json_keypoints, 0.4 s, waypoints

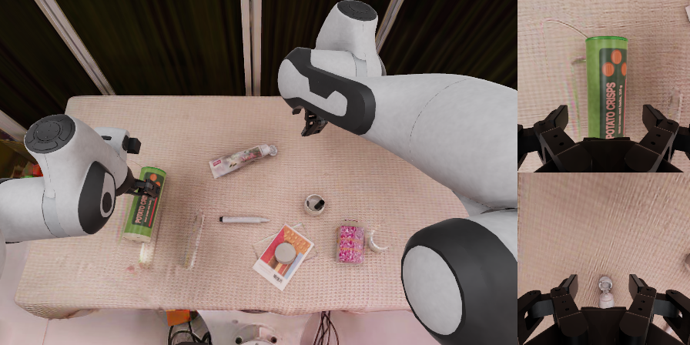R 663 -93 122, -6 16 -98, -94 -35 0, 60. L 451 304 111, 7 0 -100, -6 -100 -1, 85. Camera 212 0 838, 39 1 -92, 4 -100 0
{"right": {"points": [670.3, -112.3, 240.2, 700.8, -78.7, 122.1, 625.5, -106.6, 122.0]}, "left": {"points": [443.0, 303.7, 231.2, 447.8, 251.6, 111.1, 454.5, 356.0, 111.7]}}

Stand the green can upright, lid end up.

{"right": {"points": [670.4, -112.2, 240.1, 700.7, -78.7, 122.0, 625.8, -106.5, 121.9]}, "left": {"points": [434.8, 306.9, 231.0, 438.4, 255.9, 110.5, 443.2, 360.3, 111.8]}}
